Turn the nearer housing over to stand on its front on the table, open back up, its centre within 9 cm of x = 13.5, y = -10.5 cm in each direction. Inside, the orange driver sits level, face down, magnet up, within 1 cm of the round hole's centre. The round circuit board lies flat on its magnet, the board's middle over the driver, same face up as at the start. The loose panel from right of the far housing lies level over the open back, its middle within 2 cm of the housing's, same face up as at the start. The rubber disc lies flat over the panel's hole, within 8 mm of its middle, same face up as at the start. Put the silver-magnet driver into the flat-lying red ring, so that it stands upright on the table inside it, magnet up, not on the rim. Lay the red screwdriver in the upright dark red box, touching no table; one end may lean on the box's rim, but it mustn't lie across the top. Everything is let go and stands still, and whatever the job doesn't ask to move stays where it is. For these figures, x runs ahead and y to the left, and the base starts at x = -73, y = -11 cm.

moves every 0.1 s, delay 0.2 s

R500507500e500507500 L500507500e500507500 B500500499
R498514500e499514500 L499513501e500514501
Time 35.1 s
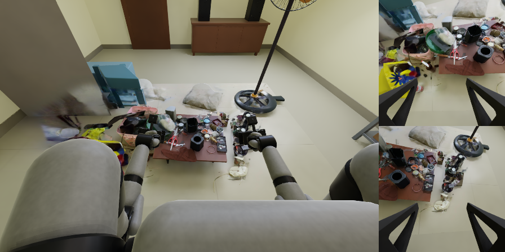C546 R586657384511566574598481502089e576604267 L451655385492567574599516496089e457604267

R498520500e499520500 L500519501e500519501
R499522500e500522500 L500522500e500521500
R500521500e500522500 L500522500e500522500
R499522500e500522500 L500522500e501522500
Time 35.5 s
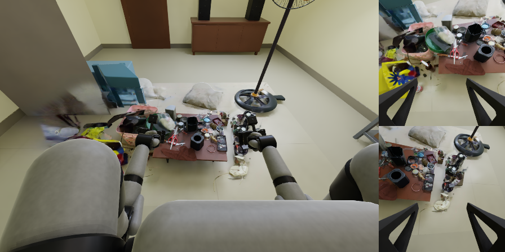C546 R584657382511566574598481502089e575604264 L449656382492567574599516496089e456604264

R499522500e500522500 L499522500e500522500
R500522500e500522500 L500522500e500522500
R499522500e499522500 L500522500e500522501
R499522500e499522500 L500522500e500522501
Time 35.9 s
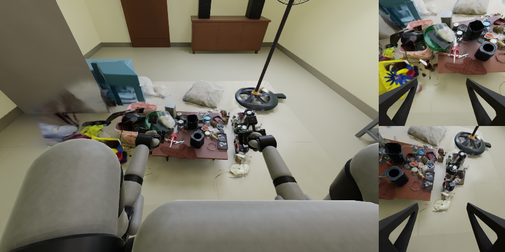C546 R588659388511566574598481502089e578606271 L452658388492567574599516496089e459606271

R499522500e500522500 L500521501e500522501
R499522500e500522500 L500521501e500522501
R500522500e500522500 L500522500e500522500
R500522500e500522500 L500522500e500522500
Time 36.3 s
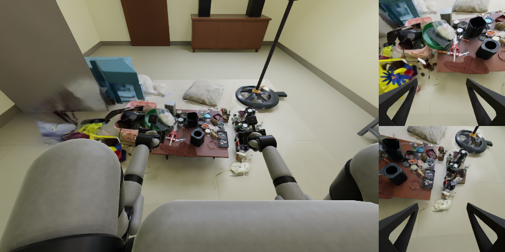C546 R589659382513566574598481499089e576606265 L453658385494567574598516493089e457606268

R499521500e500522500 L500522500e500522500
R499522500e499522500 L499522500e500522500
R499522500e499522500 L499522500e500521501
R499522500e500522500 L500522500e500521501
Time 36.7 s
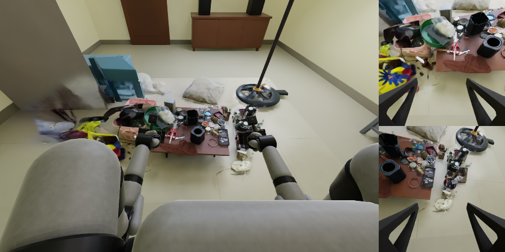C546 R579657382511566574598481502089e569604265 L443655382492567574599516496089e451604265

R499522500e500522500 L500522500e500522501
R500522500e500522500 L500522500e500522501
R499522500e500522500 L500522500e500522501
R499521500e500522500 L500522500e500522501
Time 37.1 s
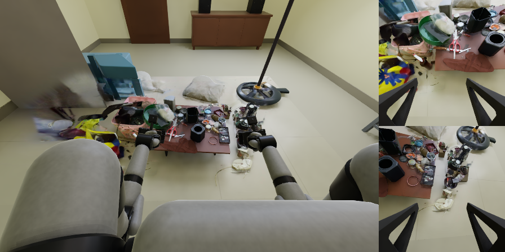C546 R583658384512566574598481501089e572606267 L447657385493567574599516495089e454605267

R500522500e500522500 L499522500e500522500
R500522500e500522500 L500522500e501522500
R499522500e500522500 L500522500e500522500
R499522500e499522500 L501522501e500522501
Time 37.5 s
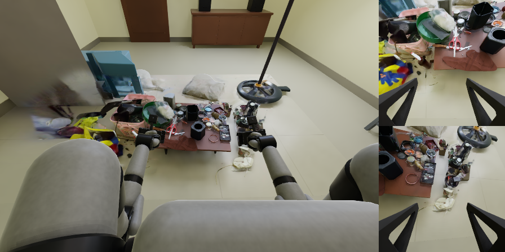C546 R585659383511566574598481502089e575606266 L449657383492567574599516496089e457606265

R499522500e499522500 L501522501e501522501
R499522500e500522500 L500522500e501522500
R499522500e500522500 L500522500e500522500
R500522500e500522500 L500522500e500522500
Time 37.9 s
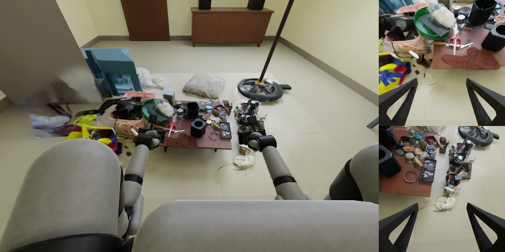C546 R586658381511566574598481502089e575606264 L450657382492567574599516496089e457605264

R499522500e500522500 L501523500e500522500
R499522500e500522500 L501523500e500522500
R500516500e499516500 L500516500e501516500
R499510500e499510500 L500510500e501510500
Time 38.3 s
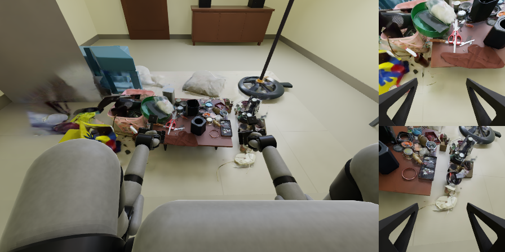C545 R584655388511566574598481501089e574602271 L449654389492567574599516495089e456602271

R499505500e500506500 L501506500e500506500
R499504500e500505500 L500505500e500505500
R499504501e500506500 L499506499e499506500
R499504501e500507500 L500505500e499507500
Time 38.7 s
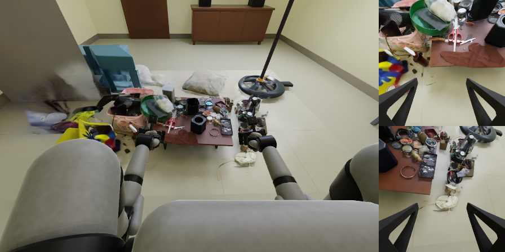C546 R586657385511566574598481502089e576604268 L450656386492567574599516496089e458604268

R499505500e500507500 L500505500e500507500
R499504500e500505500 L501504500e500505500
R499503500e500505500 L501504500e500505500
R499503501e500506500 L500504500e500506500
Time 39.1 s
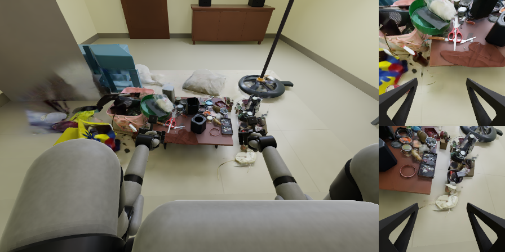C546 R586657385511566574598481502089e576604268 L450656386492567574599516496089e458604268

R499504501e500507500 L500505500e499507500
R499505500e500507500 L500505500e500506500
R499505500e500505500 L500504500e500505500
R499504500e500505500 L501504500e500505500
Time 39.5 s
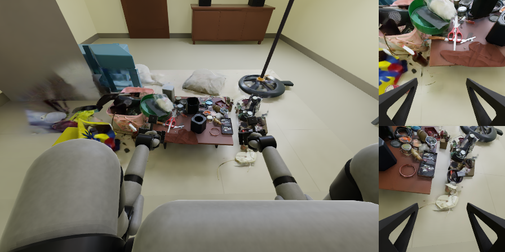C546 R586657385511566574598481502089e576604268 L450656386492567574599516496089e458604268

R499504500e500506500 L500504501e500506501
R498504501e500507500 L499505500e499507500
R498504501e500507500 L500506500e499507500
R499503500e500504500 L500504500e500504500
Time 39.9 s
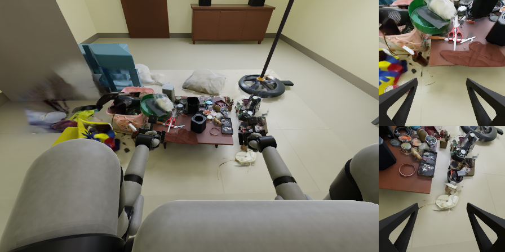C547 R584663383512566574598481501089e573609266 L448661384493567574599516495089e455609267

Re500503500 L500502500e500503500
Re500503500 L500502499e500503500
Re500503500 L500502500e500503500
Re500503500 Le500503500
hold
L500502499
L500502500
hold
Re501504500 Le500504500
Re501507499 L500502499e499507499
Re502510499 Le498510499
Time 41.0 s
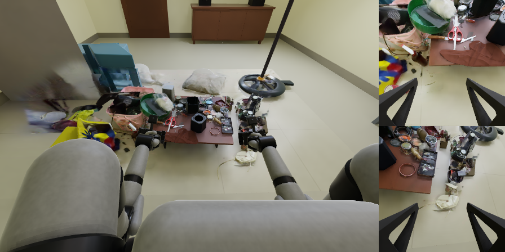C547 R584662383512566574598481501089e573609266 L448660384493567574599516495089e455609267

Re502511499 Le498511499
R501503499e503511499 Le498511499
Re503512499 Le497512499
Re503512498 Le497511499
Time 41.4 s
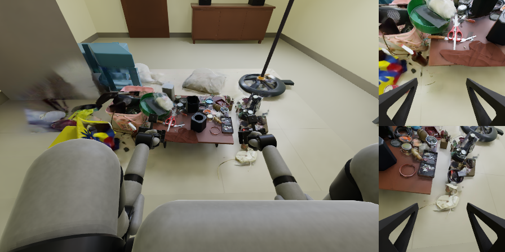C546 R588658382512566574598481500089e576607265 L453656385493567574598517494089e458607267

Re503512498 Le497511499
R501501498e503511498 Le498511499
Re503511498 Le498511499
Re503511499 Le498511499
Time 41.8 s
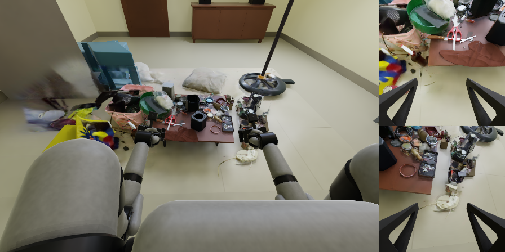C546 R584653385512566575598481501089e575605267 L450652386493567574599516495089e456605267

Re503511499 Le498511500
Re502511499 Le497511500
Re502511500 Le498511500
Re502511500 Le498511500
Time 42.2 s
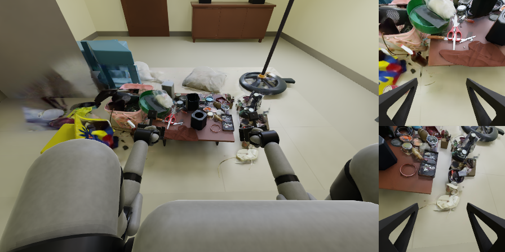C546 R586651385511566574598481501089e577605267 L452649387493567574599516495089e457605268

Re502511500 Le498511500
Re503510500 Le497510500
Re503511500 Le497511501
Re502510501 Le498510501
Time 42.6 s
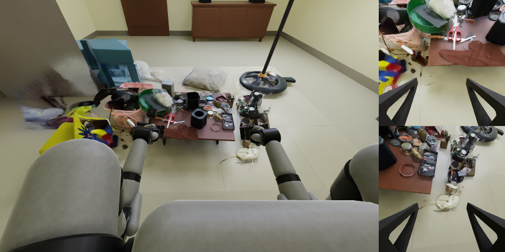C546 R583648384512566574598481501089e574605266 L449646385493567574599516495089e453605267

Re502511501 Le498511501
Re502510501 Le498510501
Re502510501 Le498510501
Re502510501 Le498510501
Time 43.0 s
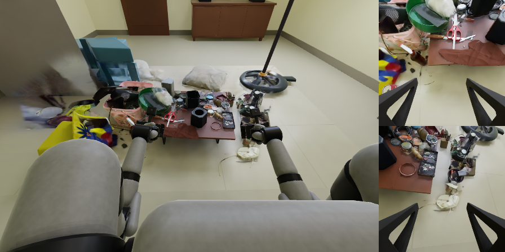C546 R586644381511566574598481502089e578604263 L452643381493567574599516495089e456604263

Re502510501 L499498501e498510502
Re502510501 Le498510502
Re502510502 L500498501e498510502
Re502510502 Le498510502
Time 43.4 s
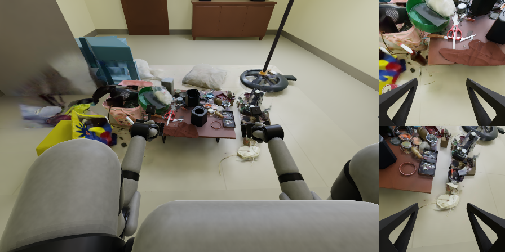C546 R582642380511566574598481502089e575604263 L448640381493567574599516495089e452604263

Re502510502 Le498510502
Re502510501 Le498510502
Re502511502 Le498510502
Re502510501 Le498510502
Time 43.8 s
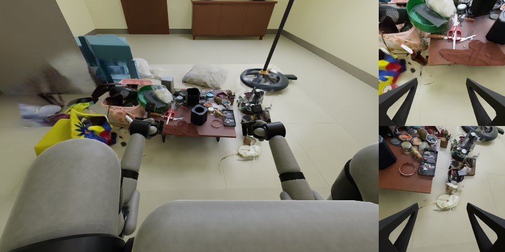C546 R589640385512566574598481501089e581606268 L454639387493567574599516495089e457605269

Re502510502 Le498510502
Re502510502 Le498510502
Re502510502 Le498510502
Re502510502 Le498510502
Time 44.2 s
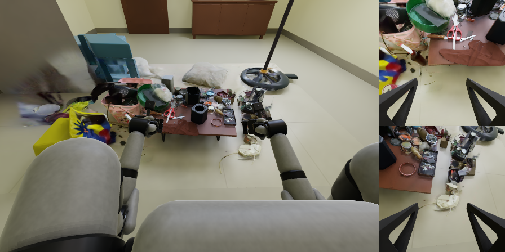C546 R585634385511566574598481502089e579602268 L451632386493567574599516495089e454601269

Re502510502 Le499510502
Re502510502 Le499510502
Re502510502 Le498510503
Re502510502 Le498510503
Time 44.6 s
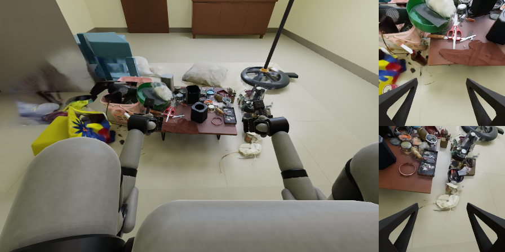C545 R582630385512566574598481501089e575601268 L447629386493567574599516495089e450600269

Re502510502 Le498510503
Re502510502 Le499510503
Re502510503 Le499510503
Re502509503 Le498509503
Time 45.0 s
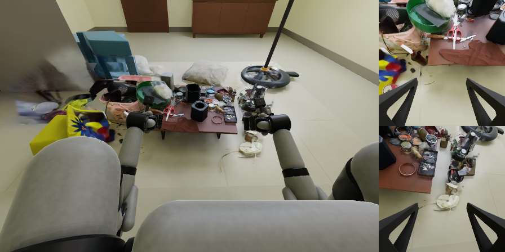C546 R583629384512566574598481501089e576603268 L448628385493567574599516495089e450602269

Re502510503 Le498509503
Re502509503 Le498509503
Re502509503 Le499509503
Re502509503 Le499509503
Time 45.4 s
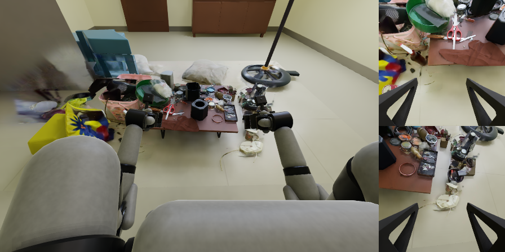C545 R586627389511566574598481502089e581603273 L451625389493567574599516496089e454602273

Re501510503 Le499509504
Re501510503 Le498509504
Re501510503 Le499509504
Re502509503 Le499509503
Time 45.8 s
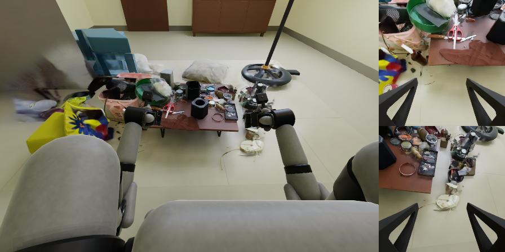C546 R582627384511566574598481502089e577605269 L447625384492567574599516496089e450605269

Re502509504 Le499509504
Re502509504 Le498509504
Re502509504 Le498509504
Re502509503 Le498509504
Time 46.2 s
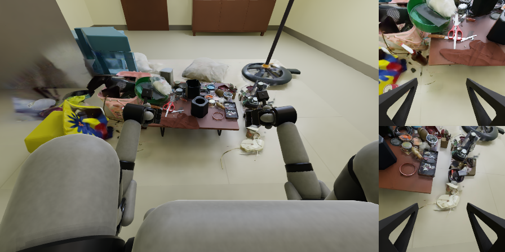C545 R582621387511566574598482502089e577602273 L447620388492567574599516496089e449601274

Re502509504 Le499509504
Re501509504 Le499509504
Re501509504 Le499509504
Re501509504 Le499508504
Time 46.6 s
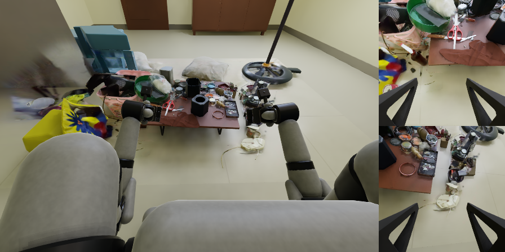C545 R583616390511566574598481501089e579599277 L448614391492567574599516496089e450599278

Re501509504 Le499509504
Re502508504 Le499508504
Re502509504 Le499508504
Re501508504 Le498508504
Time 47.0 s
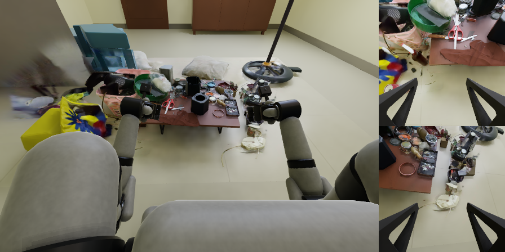C546 R588615381513566574598481500089e583600269 L453613384493567574598517495089e453600272

Re502509504 Le499508505
Re502508504 Le499508505
Re502508504 Le499508505
Re502508504 Le499508505
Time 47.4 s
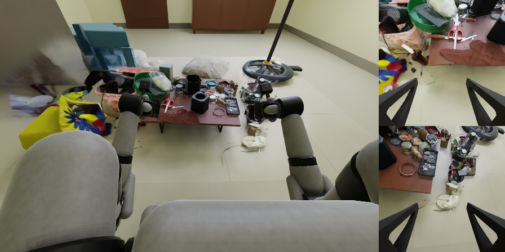C546 R586613382511566574598482501089e581601271 L451611384492567574599516496089e451600273

Re502509505 Le498509506
Re501510505 Le498509505
R500502499e501507503 L500502500e499507504
Re501506504 Le499506504
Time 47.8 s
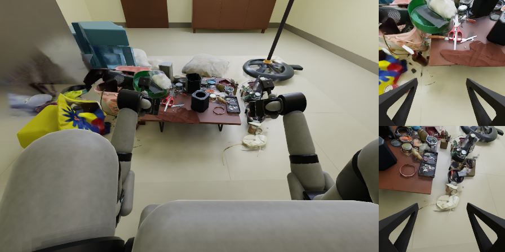C545 R584606387511566574598481502089e581596277 L449605388492567574599516496089e450596278

Re501506503 Le499506503
Re501504503 Le499504502
Re501503503 Le499503503
Re501504503 Le499504503
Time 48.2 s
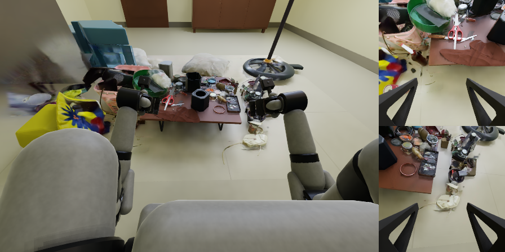C546 R587611381511566574598482501089e583602271 L452609382492567574599516495089e453601273

Re501505503 Le499505503
Re502506503 Le498506503
R500502501e501506502 Le499506502
R499503500e501504501 L502503499e499504501
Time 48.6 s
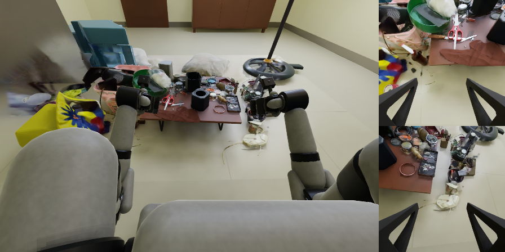C546 R588609381512566574598481501089e584601272 L452608382492567574599516495089e453601274

Re501504502 Le499504502
Re501504502 Le499504502
Re501505502 Le499505503
R500502499e501506503 Le499505503
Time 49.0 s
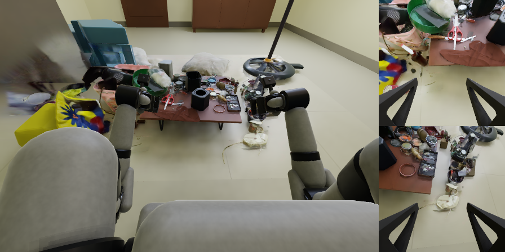C546 R588608381512566574598481501089e584601272 L453607383493567574599516495089e453600274

Re502506503 Le499506503
Re501506503 Le499506503
Re501504502 Le499504502
Re501503502 Le499503502
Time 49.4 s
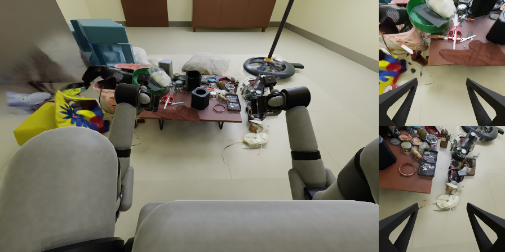C545 R579604387512566574598481501089e575597279 L444602389493567574599516495089e443596281

Re501502502 Le499503502
Re501502502 Le499502502
Re501502502 Le499502502
Re501503502 Le499503502
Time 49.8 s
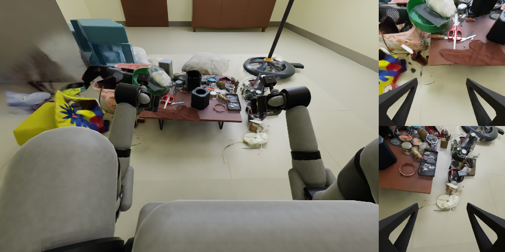C545 R578603387512566574598481501089e575597279 L444602389493567574599516495089e443596281

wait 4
B505500499
B510500499
B515500499
B518500499
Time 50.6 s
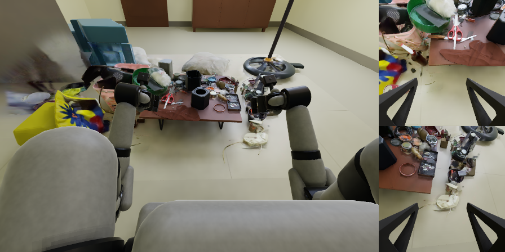C545 R579603387512566574598481501089e575597280 L444602389493567574599516495089e443596282

B519501498
B519501499
B519501499
B519501499
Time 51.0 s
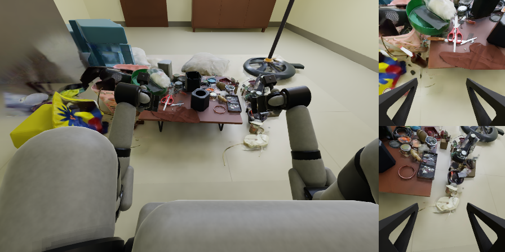C546 R584603386510566574598481503089e582597278 L449602385492567574599516497089e451596277

B520501498
B520501498
B520501499
B519501499
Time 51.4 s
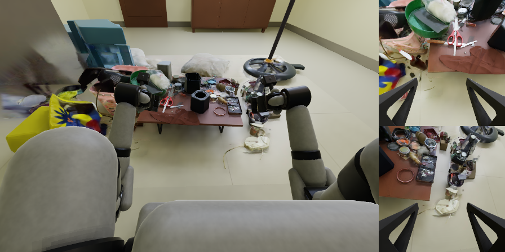C545 R585601385512566574598481501089e581594277 L450599387493567574599516495089e450594279

B519501499
B519501499
B519501499
B519501498
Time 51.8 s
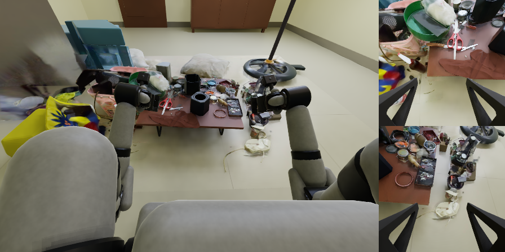C546 R583604382512566574598481501089e580598274 L449603383493567574599516495089e448597276

B519501498
B519501499
B519501499
B519501499
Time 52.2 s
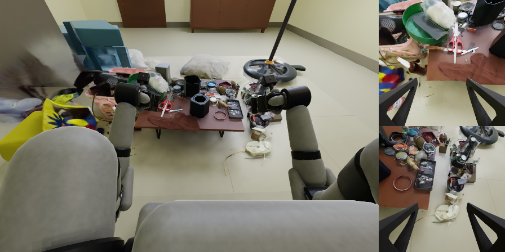C546 R583605385512566574598481501089e579599277 L448604387493567574599516494089e448598280

B519501499
B519501498
B519501498
B520501499
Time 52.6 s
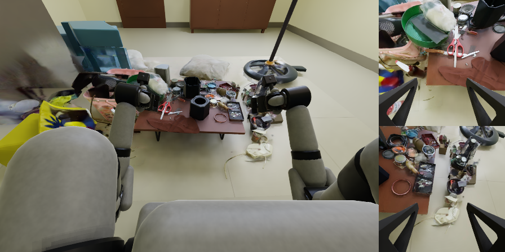C546 R586602383512566574598481501089e582596275 L451601384493567574599516495089e450595277

B520501499
B520501499
B519501499
B519501499
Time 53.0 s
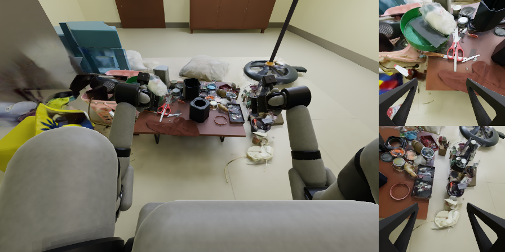C546 R584603385511566574598481501089e580596277 L449601387493567574599516495089e449596279

B519501498
B519501498
B519501498
B519501499
